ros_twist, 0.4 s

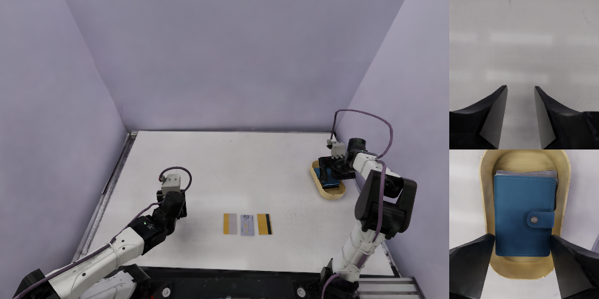R 416 -436 57, 48 7 -87, 13 -99 -1, 75. L 270 210 114, 85 7 -52, 7 -100 -2, 41. Camera -121 20 857, 66 1 -75, 0 -100 -1

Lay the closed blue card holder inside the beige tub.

right_twist: {linear: {x: 0.000, y: 0.000, z: 0.000}, angular: {x: 0.00, y: 0.00, z: 0.00}}
right_gripper: {position: 0.090}
left_twist: {linear: {x: 0.000, y: 0.000, z: 0.000}, angular: {x: 0.00, y: 0.00, z: 0.00}}
left_gripper: {position: 0.042}
